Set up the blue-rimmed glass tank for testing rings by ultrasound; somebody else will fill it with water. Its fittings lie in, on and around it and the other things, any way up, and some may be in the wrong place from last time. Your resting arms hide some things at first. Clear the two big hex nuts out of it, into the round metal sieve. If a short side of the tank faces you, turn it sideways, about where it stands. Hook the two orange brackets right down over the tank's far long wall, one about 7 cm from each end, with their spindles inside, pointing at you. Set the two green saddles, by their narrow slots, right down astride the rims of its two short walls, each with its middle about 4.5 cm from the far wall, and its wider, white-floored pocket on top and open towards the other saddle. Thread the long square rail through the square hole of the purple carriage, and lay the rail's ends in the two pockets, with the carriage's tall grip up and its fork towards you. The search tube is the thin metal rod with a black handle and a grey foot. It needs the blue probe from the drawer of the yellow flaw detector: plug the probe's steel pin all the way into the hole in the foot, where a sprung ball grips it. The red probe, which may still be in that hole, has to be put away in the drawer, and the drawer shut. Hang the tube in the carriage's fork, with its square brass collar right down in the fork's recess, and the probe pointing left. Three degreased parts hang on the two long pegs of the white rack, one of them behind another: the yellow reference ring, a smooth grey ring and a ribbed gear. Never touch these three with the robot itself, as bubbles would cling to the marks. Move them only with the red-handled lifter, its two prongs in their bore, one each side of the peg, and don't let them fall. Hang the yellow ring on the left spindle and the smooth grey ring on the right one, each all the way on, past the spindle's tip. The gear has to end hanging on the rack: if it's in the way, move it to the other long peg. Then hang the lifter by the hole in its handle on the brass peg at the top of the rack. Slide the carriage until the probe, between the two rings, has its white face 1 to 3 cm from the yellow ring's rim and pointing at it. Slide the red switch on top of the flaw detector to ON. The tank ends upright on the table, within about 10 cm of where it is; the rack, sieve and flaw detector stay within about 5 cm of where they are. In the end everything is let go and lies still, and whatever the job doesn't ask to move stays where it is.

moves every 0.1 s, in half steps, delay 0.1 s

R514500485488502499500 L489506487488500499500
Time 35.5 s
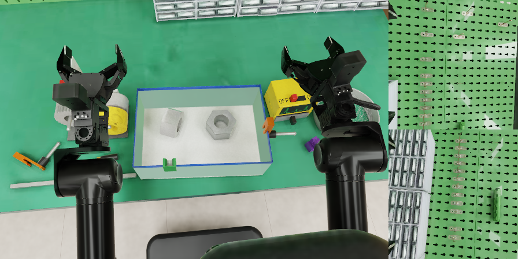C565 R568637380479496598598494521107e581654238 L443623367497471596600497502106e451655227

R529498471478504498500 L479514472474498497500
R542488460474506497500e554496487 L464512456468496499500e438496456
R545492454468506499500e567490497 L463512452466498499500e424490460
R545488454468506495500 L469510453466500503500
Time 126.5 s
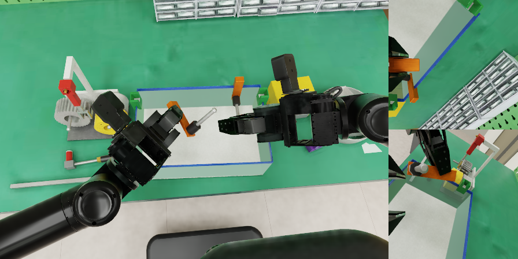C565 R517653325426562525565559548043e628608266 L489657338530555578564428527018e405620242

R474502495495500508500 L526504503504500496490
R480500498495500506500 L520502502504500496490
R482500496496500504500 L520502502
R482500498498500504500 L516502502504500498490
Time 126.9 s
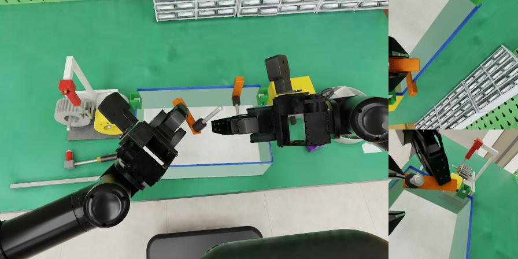C565 R513653325424561523563562546043e626611267 L493657339531552579562426525018e407622243

R480498498497500506500 L516502504
R482500498495500506500 L518504502502500496490
R488502497 L512502499
R494500497 L508504497
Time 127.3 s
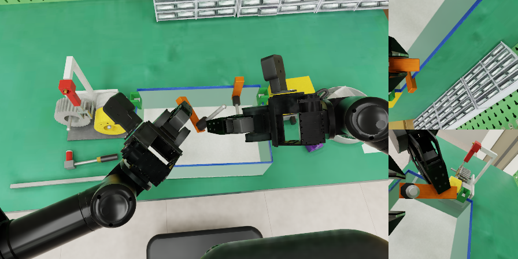C565 R510653325423559522562564545043e624612267 L495657340531550581561424523018e409624244

L506502499
L504502498
L504502498
L504502498
L504502498
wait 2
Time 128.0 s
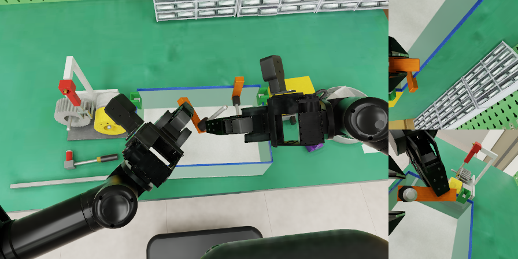C565 R510653324422559522562565544043e623612268 L495657339531550581561424523018e409624244

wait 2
R483512504
R471522505500502500500
R474522501
R480520500500502500500
R481516504
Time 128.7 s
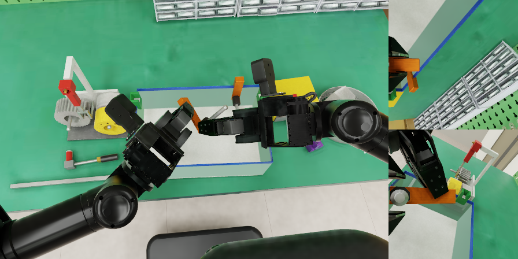C565 R505656326422558523562565544043e620615269 L495657339531550581561424523018e409624244

R484516500
R490512503
R492510503
R490510503
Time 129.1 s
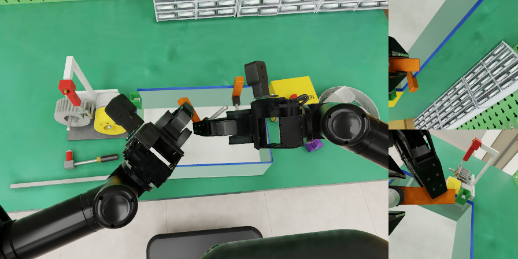C565 R502659326422558523562566543043e618617270 L495657339531550581561424523018e409624244

R490510503
R490510503
R492508503
R496504502
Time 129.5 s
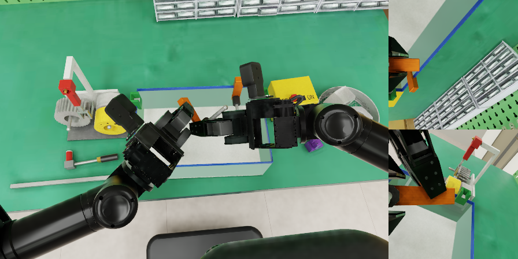C565 R500660326422558523562566543043e616618271 L495657339531550581561424523018e409624244

hold
R500502502502502500460
R500502502502502500460
R500502496500500500471
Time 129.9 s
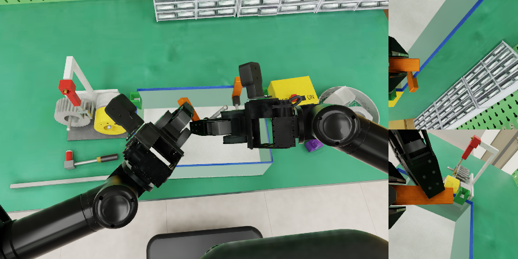C565 R500661327422558524562565543026e616618271 L495657339531550581561424523018e409624244

R500500498500500500475
R500500498500500500475
R500500498500498500475
hold
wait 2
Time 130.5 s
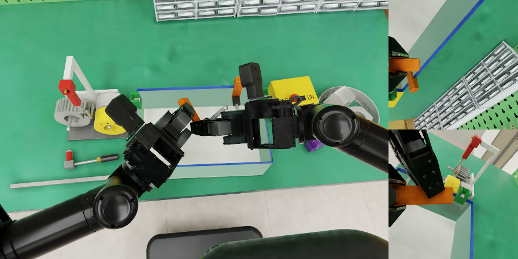C565 R500661327422558524562565543026e616619270 L496657339532550581561424523018e409624244

hold
R498502496510504499490 L498498502502500500516
R499504494522510496490 L498498502502500500516
R499506490527514495490 L488486475498500502514
R503506492529514495490 L479472452498500502505
R503506494518510498490 L486476460
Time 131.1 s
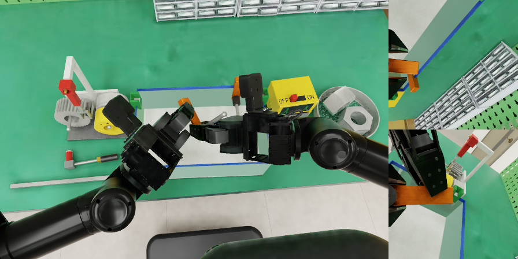C565 R499661326427554541568554550026e618622266 L493654335531550581562425523033e407622242

R503508494519510496490 L490478457496504504508
R506504501529514495490 L488468444491506509508
R501504492518510498490 L492472461493506507506
R501506492519510496490 L504478480489510513500
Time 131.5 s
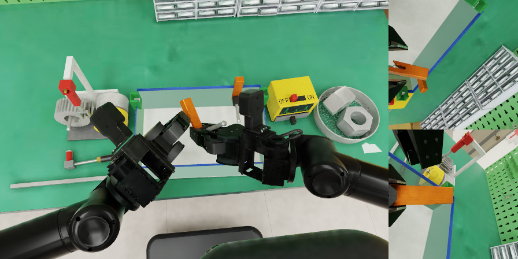C565 R500662324431549553572545553026e618626262 L491649326531555578565428524040e402618239

R502500498531514495490 L508486483482512520500
R497506488533514495490 L509470487484514520500
R497510488531516495490 L514472485482516522500
R497506490530516497490 L513470489482516522500
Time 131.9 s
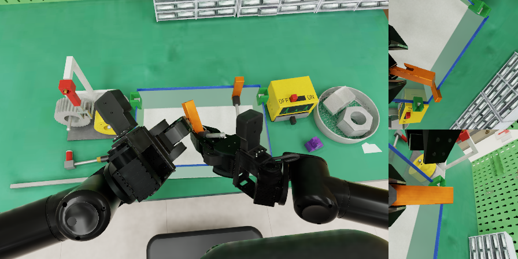C565 R500662324440537571580528554026e616631257 L493647321528572564578445528041e402613245

R499506490533516495490 L513472489482514520500
R501508490533516495490 L511474491482514522500
R499508490531514495490e469538467 L511476489482516522500
R499510490531516495490e467538469 L511474491484514520500
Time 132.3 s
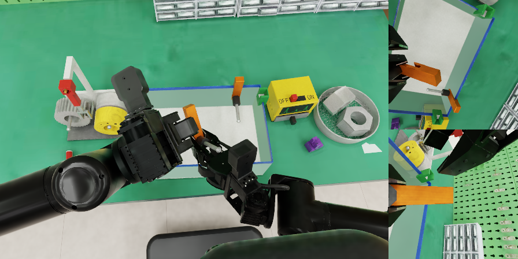C565 R500662322448519584586511550026e611638253 L495643318521585548589463527041e406607254

R501508492530516497490 L509478491484512520500
R499508494518510498490 L509486495491508511500e513456533
R502506496518510498490 L506490497493506509500e505450527
R502498496528514497490 L499494494488508515500
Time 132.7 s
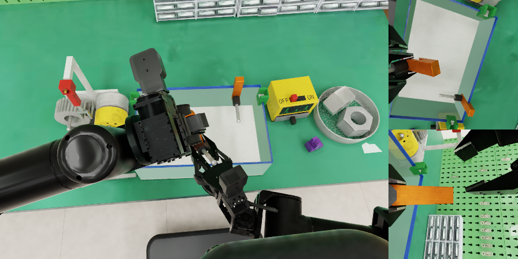C565 R500663321457504590590500543026e606643249 L496640315515591538594475524041e409602261

R501506494519510496490 L502494498493506509500
R499504494518510498490
R502498496530514497490 Le494462503
R499506490533514495490 L502504498e491452505
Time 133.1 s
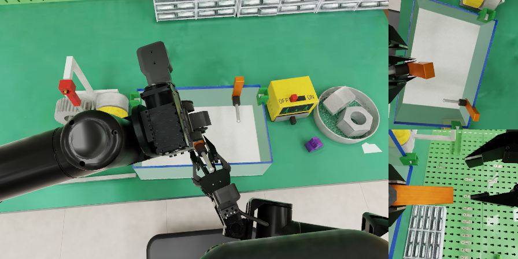C565 R501663320464488593593490535026e600646247 L497640315513593534595478522041e410597264

R499508490533516495490 L494500501
R499506494527512495490
R497504494521510496490
R502498498512506499490e481508490 Le494462501
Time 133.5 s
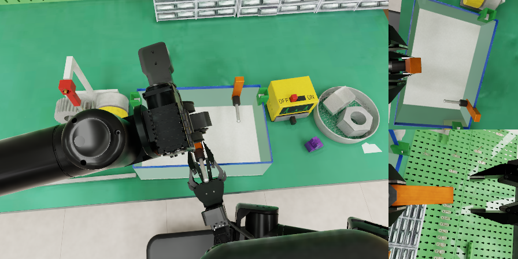C565 R501664318472471592595480523026e593649246 L497640315512593535595480522041e410593264

Re491506491 Le494464501
R504498502 L494498501
hold
hold
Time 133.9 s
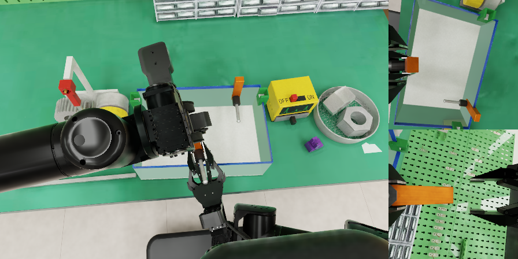C565 R501664318472470591595479522026e591650245 L497639315512593535595480522041e410590265

hold
hold
hold
hold
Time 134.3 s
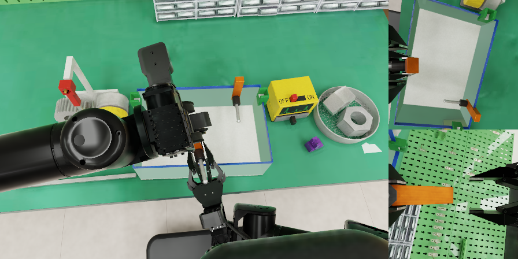C565 R501664318472470591595480522026e591650245 L497640315512593535595480522041e409589265

hold
hold
L503520508
L505534513498500498500
L505534509
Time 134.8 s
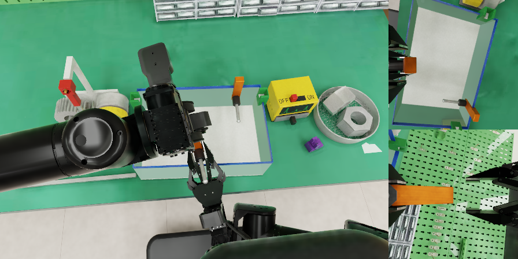C565 R501664318472469591595480522026e591650245 L497643316513593535595479522041e410589265

L503528508496500500500e507486509
L505524509e507482511
L499518512
L501514506
